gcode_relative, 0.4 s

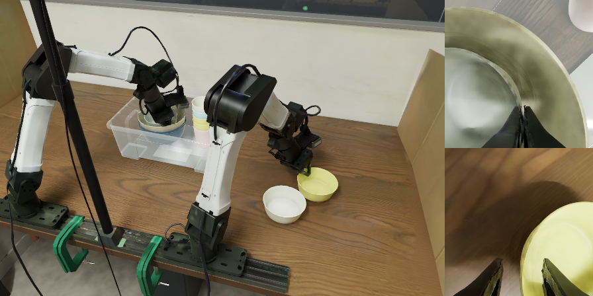R 360 -457 46, 26 -46 -85, -60 -77 23, 33. L 424 20 95, 37 -11 -92, -73 -65 -21, 4. Camera -438 -412 728, 76 21 -62, 27 -96 1

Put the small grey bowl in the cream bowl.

T1 G91 G1 X0.1 Y-0.1 Z-0.3 A-0.1 B-0.1 C0.0 S0.0
T2 G91 G1 X6.1 Y-3.9 Z24.9 A-1.6 B-3.2 C0.2 S20.8
